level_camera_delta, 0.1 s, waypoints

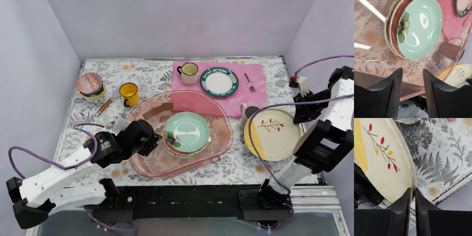R 439 765 443, -41 89 21, 76 20 62, 4. L -91 750 355, 24 74 63, 53 -64 55, 31. Camera 958, -2 86 51, 100 2 0

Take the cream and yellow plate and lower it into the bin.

R476450539515523519496 L516457509495506496501
